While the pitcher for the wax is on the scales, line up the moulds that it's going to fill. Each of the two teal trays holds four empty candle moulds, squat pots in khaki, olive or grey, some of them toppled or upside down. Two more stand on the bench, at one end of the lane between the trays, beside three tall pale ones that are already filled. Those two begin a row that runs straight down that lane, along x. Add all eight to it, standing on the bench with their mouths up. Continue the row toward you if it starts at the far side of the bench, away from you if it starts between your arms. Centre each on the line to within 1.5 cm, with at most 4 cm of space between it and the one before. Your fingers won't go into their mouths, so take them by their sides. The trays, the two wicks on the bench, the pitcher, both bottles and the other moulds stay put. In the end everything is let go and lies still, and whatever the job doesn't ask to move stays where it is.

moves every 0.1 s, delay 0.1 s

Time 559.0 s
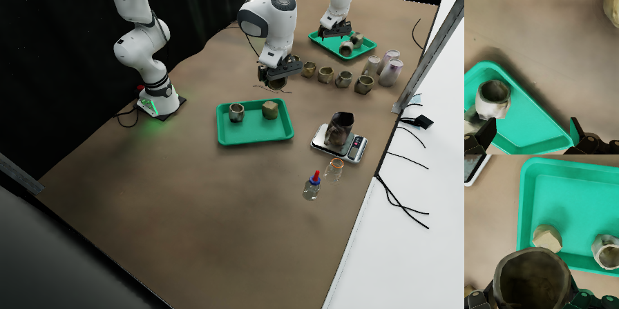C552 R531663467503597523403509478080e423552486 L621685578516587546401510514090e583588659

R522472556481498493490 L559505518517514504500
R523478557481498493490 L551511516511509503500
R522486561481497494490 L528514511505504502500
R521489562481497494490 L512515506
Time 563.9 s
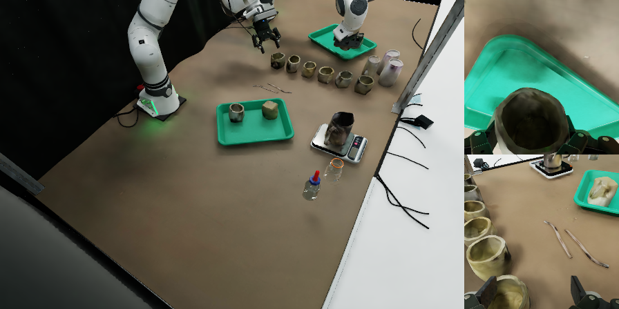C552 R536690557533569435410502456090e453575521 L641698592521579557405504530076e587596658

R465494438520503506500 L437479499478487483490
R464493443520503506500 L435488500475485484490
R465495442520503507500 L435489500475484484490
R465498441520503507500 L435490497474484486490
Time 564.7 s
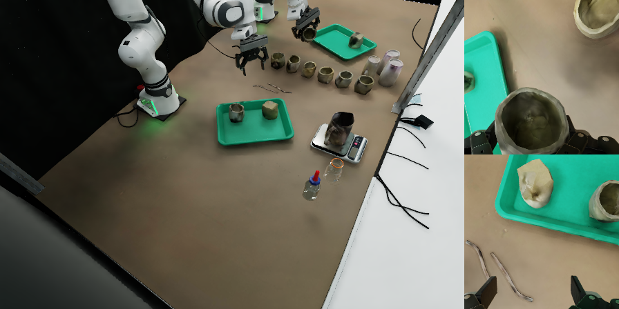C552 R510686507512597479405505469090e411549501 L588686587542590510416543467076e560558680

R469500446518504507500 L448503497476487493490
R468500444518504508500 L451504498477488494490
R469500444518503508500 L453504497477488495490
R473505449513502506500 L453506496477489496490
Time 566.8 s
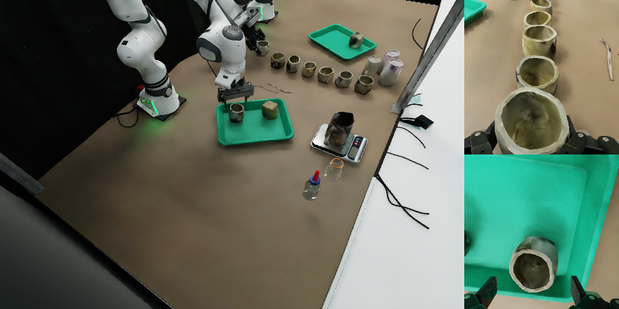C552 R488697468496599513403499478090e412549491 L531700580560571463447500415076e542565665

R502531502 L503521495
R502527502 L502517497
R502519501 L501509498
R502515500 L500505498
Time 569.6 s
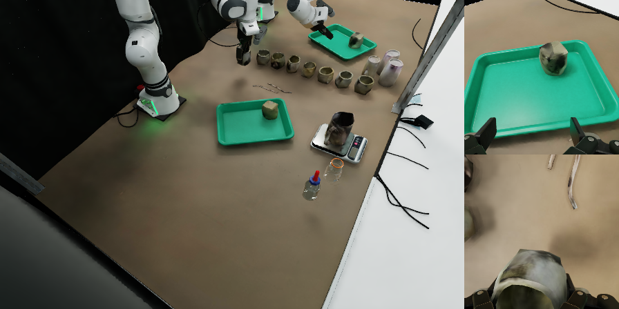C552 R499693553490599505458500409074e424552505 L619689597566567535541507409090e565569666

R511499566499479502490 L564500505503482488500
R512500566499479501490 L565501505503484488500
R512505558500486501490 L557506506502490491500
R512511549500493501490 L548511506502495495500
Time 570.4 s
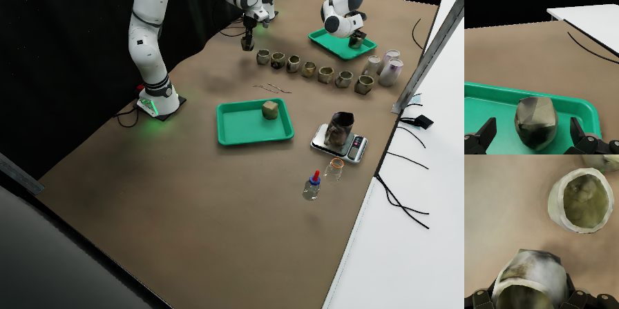C552 R505699595485599501496501400074e449568517 L660693604564550559568500427090e578592653

hold
hold
hold
hold
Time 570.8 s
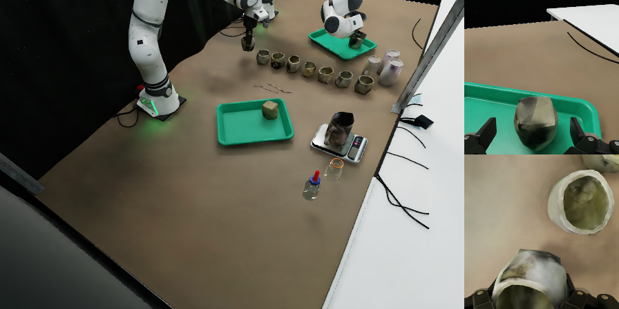C552 R506699595486599501496500400074e449569517 L660693604564550559568500427090e578593653

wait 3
R501508499 L505508505
R502517499 L509516509
R504526499 L514526513
R505528499 L515529514
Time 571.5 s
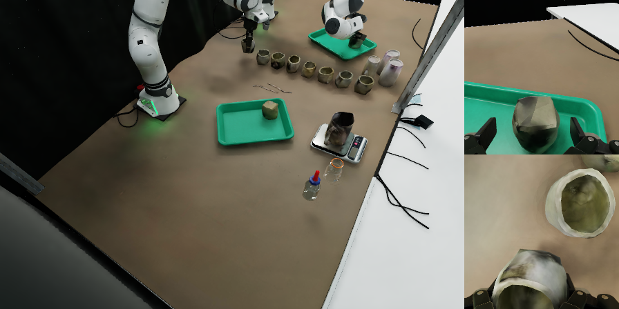C552 R506704594486599500496500400074e450570518 L663698607564550559568500427090e580594653

R505521500 L514526512
R504516501 L512523510
R503508501 L509516506
R502505501 L506512504
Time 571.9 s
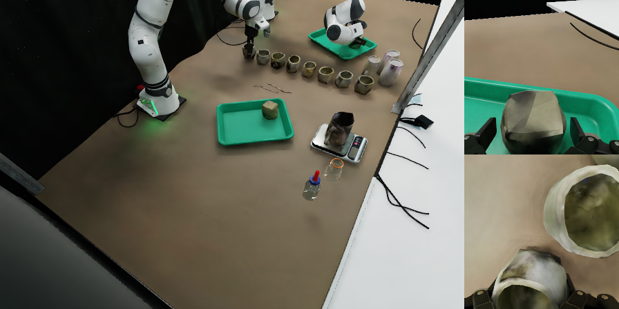C552 R507712593486599500496500400074e454574519 L668708612564550559568500426090e583598653

R502502501500500500516 L504506502
R501503501500500500516 L502503501
R501502501500500500516 L501501500499500500460
R501501501500500500511 L501501499499500500460
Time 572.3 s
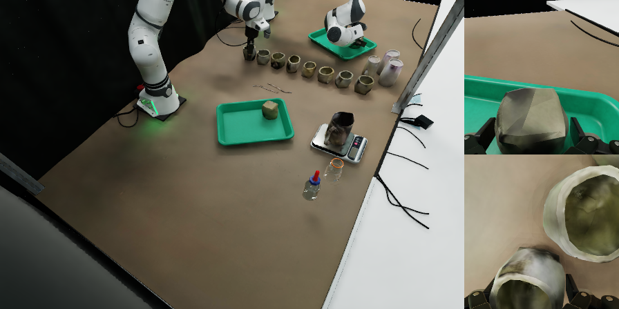C552 R508713593486599500496500400080e455575520 L669711613564550559568500426090e584600653

R501497501 L501501500500500500460
R501493501 L501500501500500500460
R502476498 L500493500500500500460
R502462496 L500486500500500500460
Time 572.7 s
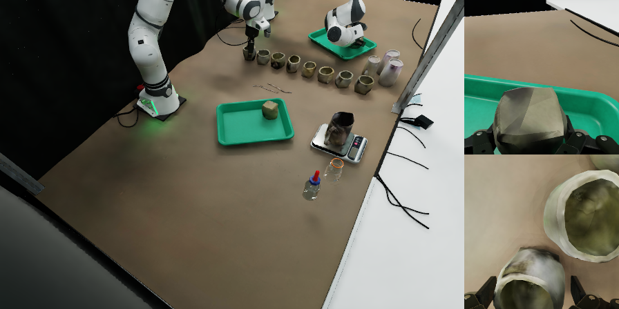C552 R508710593486599500496499400090e453573519 L670711613564550558568499426074e584599653

R504452477500498501500 L496478501496500507460
R506454461499496502500 L492477502492500515490
R509470443497492506500 L488484504486501524490
R510482438495488508500 L486494505483502528490
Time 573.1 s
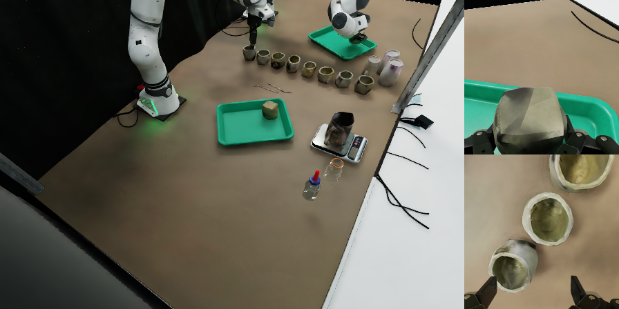C552 R511694585486599498499498400090e446565514 L668704612559560555567502426074e584591657

R511493436494487510500 L482502505481503530490
R513492435494486510500 L482501504481503529490
R512492435494485511500 L481499502481504528490
R513494435495485511500 L480499501480504528490
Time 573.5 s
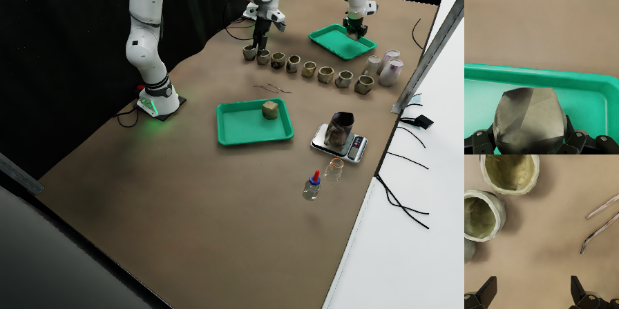C552 R516688553473595484521489403090e447564506 L661702614524592530561509421074e590577677

R513497435495486512500 L479499501479504528490
R513497435495487512500 L480498501479504528490
R514497435496487513500 L481498500479504528490
R514498435497487513500 L480498498478504527490
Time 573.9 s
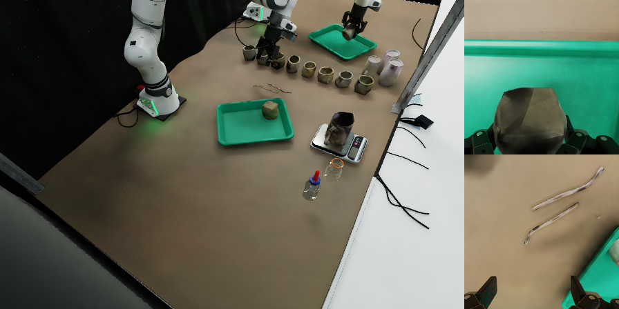C552 R521686528464589471540487409090e451566502 L655702615491600504554508416074e596574691

R514499434497487513500 L484506498480504524490
R514499435497487514500 L488512499482503520490
R513500435497488514500 L493514496490502511490
R515500435498490514500 L498511495497500503490
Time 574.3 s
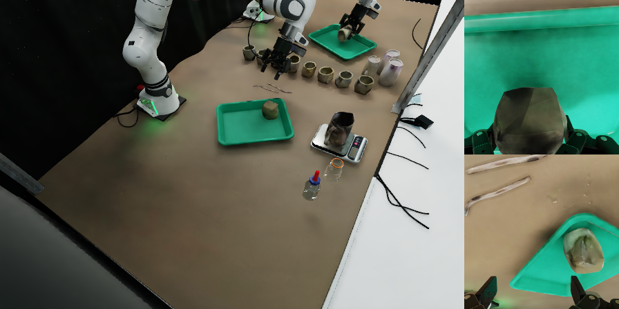C552 R527685496453577457561493421090e459574496 L648706616456587477548500412074e606581703

R511506442499493509500 L500502496
R508511451500496506500 L500500497
R502515472500498502500 L501501501500500500516
R500516487 L501502501500500500516
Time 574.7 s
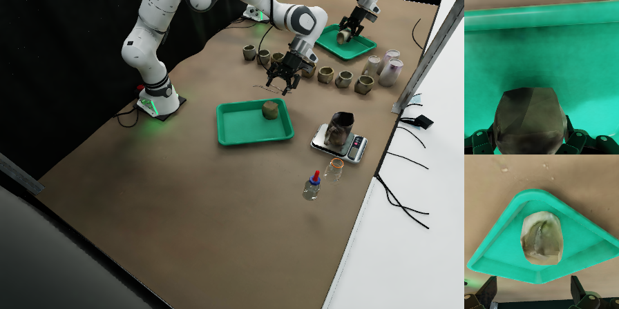C552 R530688473448570451568499426090e465580492 L647708615456586476548500412074e608584703

R500510499 L500501499500500500516
R499503500 L500501499500500500510
L501498499
L501495499
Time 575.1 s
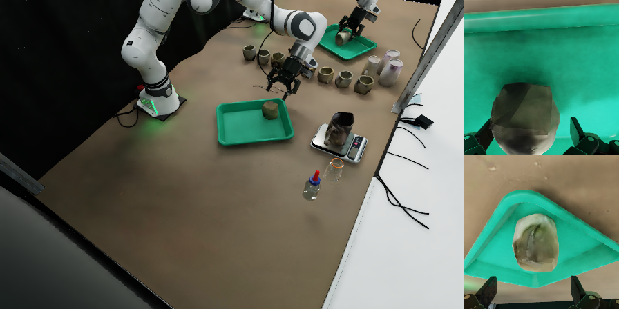C552 R530691472448570451568499427090e466581491 L647708615455586476548500412090e607583703

L501491499505500490500
L500488500509500481500
L496487498514500474500
L496490500515499473500
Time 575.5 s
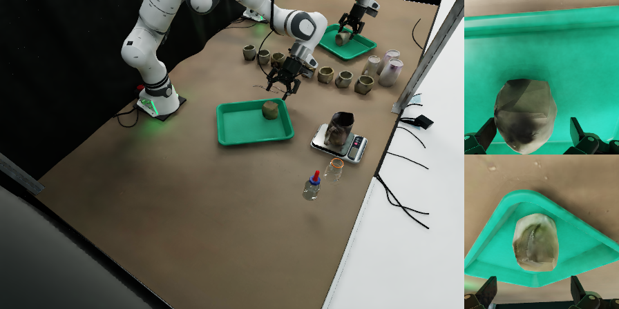C552 R530691472448570451568499427090e466581491 L648705615472595485547500412090e601576699

L501493500515500471500
L500493500514500471500
L499491500515499471500
L500491500515499471500
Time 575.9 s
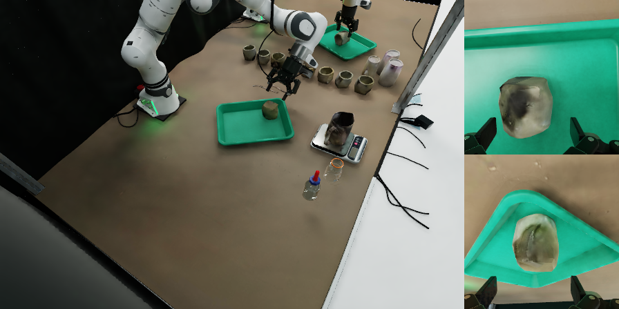C552 R530691471448570451568499427090e466581491 L647701614507600503547500412090e586566690

L500491499515499471500
L499491499515500471500
L498491498515500470500
L498492496514500471500
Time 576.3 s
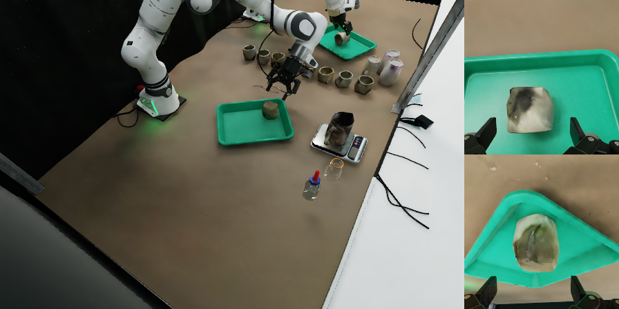C552 R530691472448570451568500427090e466581491 L646696614551582527546500411090e574565678

L498493495512499474500
L498492496511499477500
L499493497507500486500
L497496497503500494500
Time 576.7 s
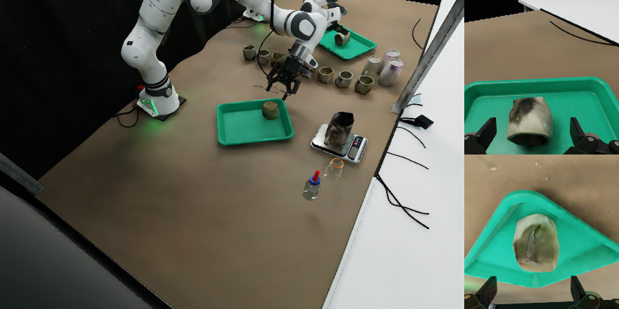C552 R530691472448570451568500427090e466581491 L644693613574556539547500412090e570571666

L501497499
L503498501
hold
hold
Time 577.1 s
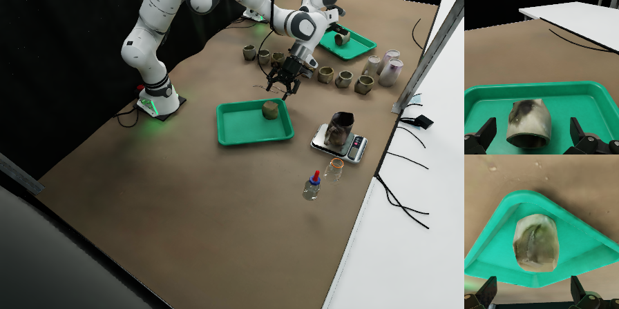C552 R530691472448570451568500427090e466581491 L644692613577550540546500411090e569572664

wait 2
R497509498 L500503502
R494518495 L501506505500501499500
R491529492 L504510509501502498500
R491531491 L506513512501503498500
R493528493 L511520512
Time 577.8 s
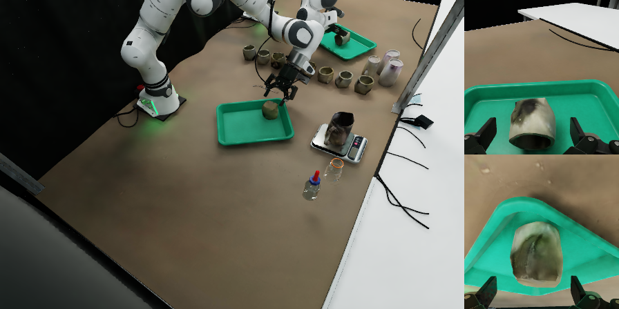C552 R527699470448570452568500426090e467583489 L644695615578549539545500411090e570573663

R495525493 L516526511500502499500
R497518494 L518527509
R498513495 L516525506
R499506498 L511515502
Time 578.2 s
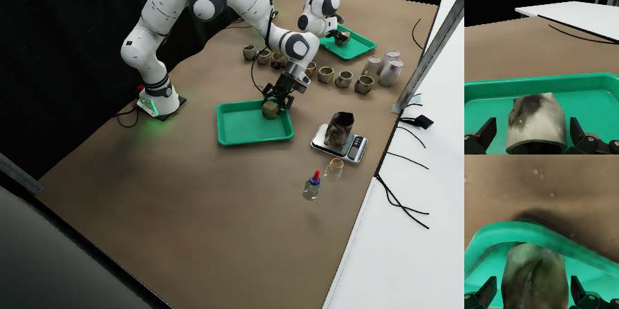C552 R525709468448570452568500426090e469586488 L650705620579548538543500410090e573578661

R500502499 L509511501
R500501498499499500460 L505506501
R500501498499499500460 L503503500
R500501499500500500460 L502501500499500500460
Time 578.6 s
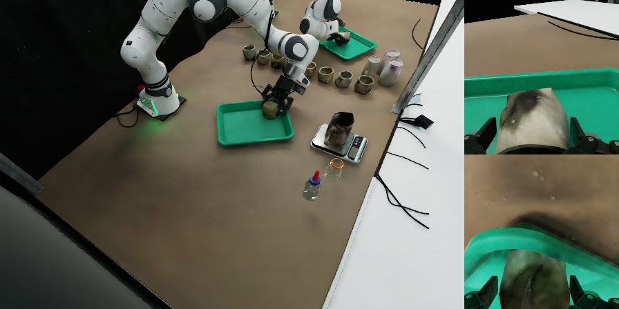C552 R525710467448570452568500427083e469586488 L653710621579548538543500410090e575581659

R501500499500500500460 L502501500499500500460
R501493499500500500460 L502501500500500500460
R501486499500500500460 L501500500500500499460e496501497
R500481499507499497460 L500496500500500499460e494498498
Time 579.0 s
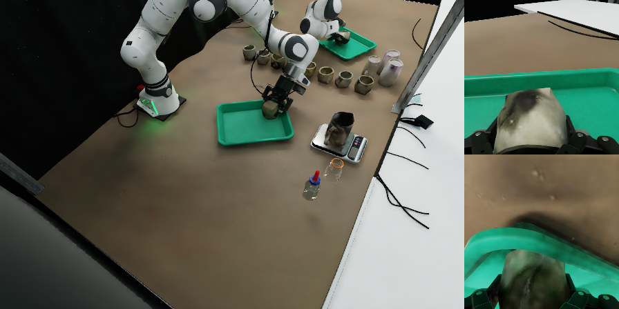C552 R525710467448570452568500427076e469586488 L653710621579548538543500410076e576581660

R499482501514498495490 L500493499500500500460
R496487498524496489490 L494479499
R496491499530494486490 L489468501
R494495498532493484490 L464465499506504504490
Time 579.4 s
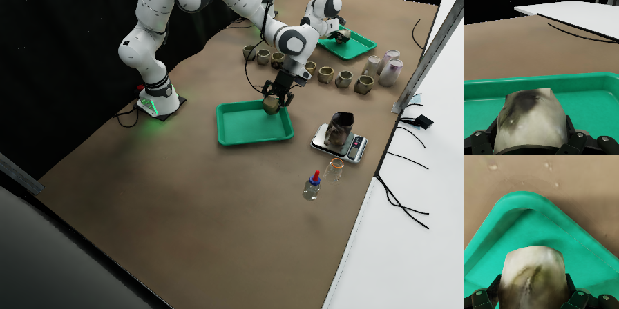C552 R526703467458586470572511432076e459575482 L652705621579548538543500410076e572578661

R492497497531493484490 L444469498511508507490
R494500500531493483490 L429480497520515512490
R493499499530492482490 L430485498528521517490
R494498499528492481490 L431492499531524520490
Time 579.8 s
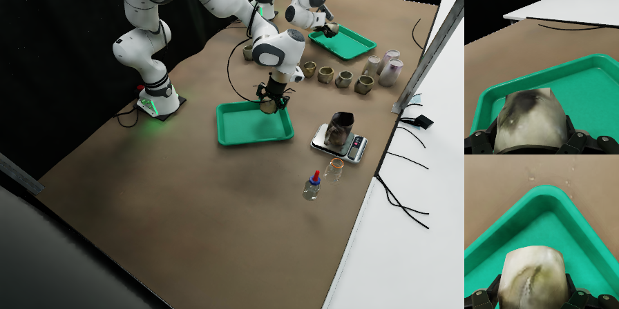C552 R524703466482598509583520448076e443564471 L628695618578552535524526407076e563567667

R495498500527493481490 L432492498532525521490
R496500501527494480490 L430492497532527520490
R499502501527494478490 L430492497532528519490
R501508501525495478490 L431494497531529518490
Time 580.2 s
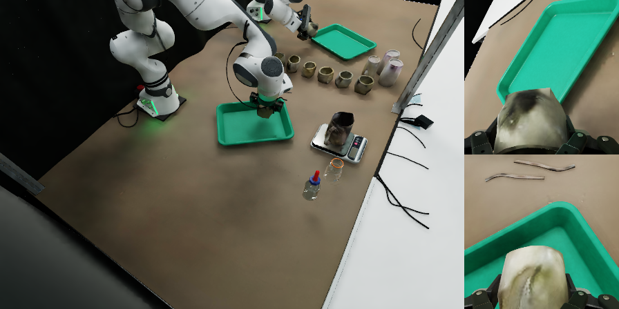C552 R522702465503591542591515462076e434563461 L602693616574559531481564425076e555562671

R501510502523495479490 L431495497531529518490
R502511502513497488490 L432495496530530518490
R503511501504500496490 L431495497530531517490
R503505504 L431495496529532516490
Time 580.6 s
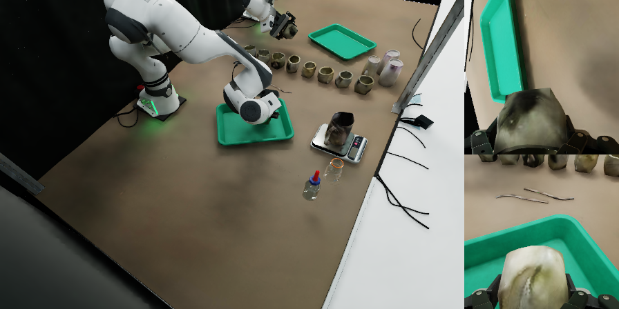C552 R521707465522570568595500470076e428574440 L572692614570566527438575479076e547559674

R502501504 L431496496528533515490
R499501498500500501515 L431498495528534515490
R498502498500500500515 L432499496528534514490
R500501501500499500515 L431498495527535513490
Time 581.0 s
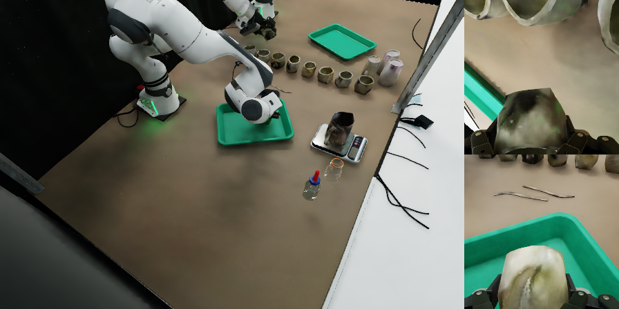C552 R522709465521571567595500470076e429575441 L542691612566572521428553544076e542559674

R501501502500499500509 L431498494527535513490
R501498499 L431498495524533511490
R500496497499500501500 L432500494521530509490
R499492497488500504500 L440505494513520506490
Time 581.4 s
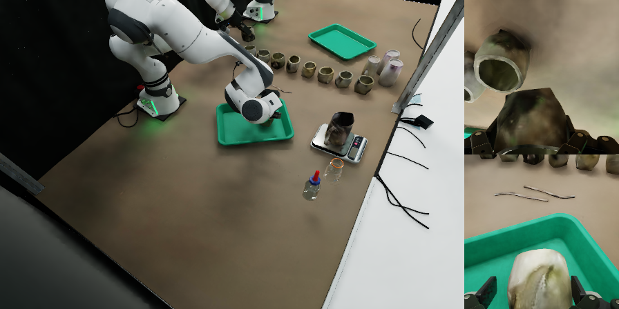C552 R522708465521571567595500470090e429573443 L508691610560578516463510592076e538565666

R498489499478499507500 L448509493507510503490
R500487505468499510500 L472513494503504500490e484519482
R500489505466500511500 L489515495e488513489
R498493500466501511500 L501507497
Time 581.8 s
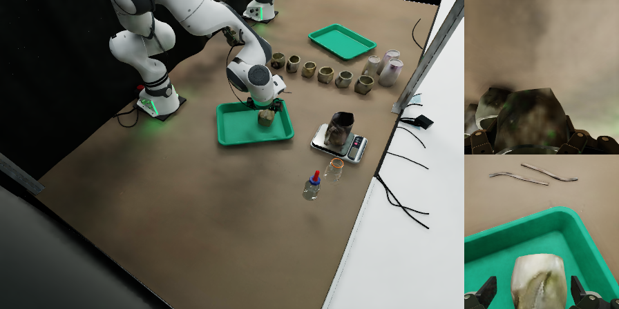C552 R522703465513591540596499471090e431563460 L490696608559579515477499597076e532574657

R498493499467501511500 L500501497
R501492499467500511500 L501498498
R501492500467500510500
R503490500466501510500
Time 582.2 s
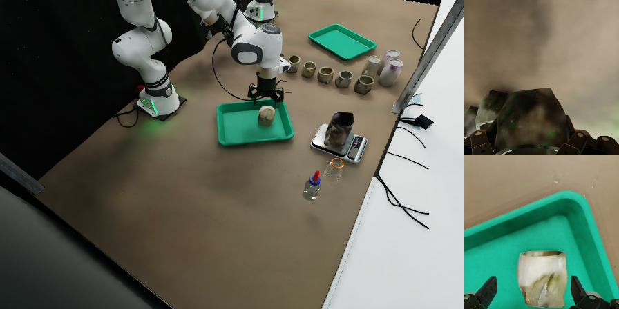C552 R521699465498600494596500471090e434557479 L490697608559579515476500597076e531574656

R504489501465501510500
R505489503465500511500
R506490504465500510500
R506491503469500509500
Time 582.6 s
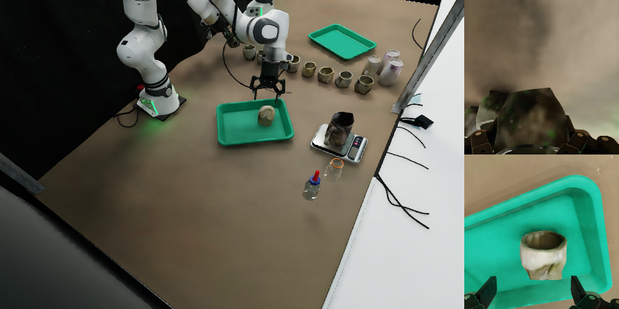C552 R521695466485587453596501471090e441559487 L490697608560579515477500597076e531574656

R506491505473500507500
R505493504485501504500
R505495504493500502500
R503496501
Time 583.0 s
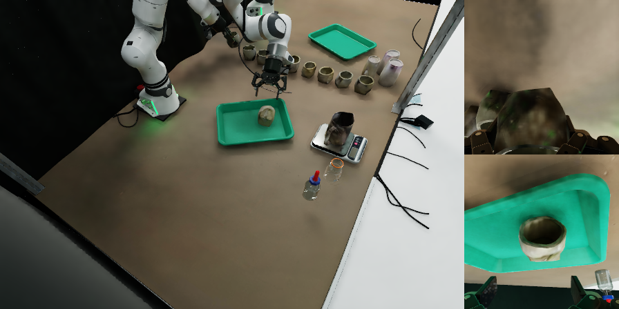C552 R522691469477561424596500471090e454569494 L490697608560579515477500597076e531574656

R501498501
R501501502
hold
hold
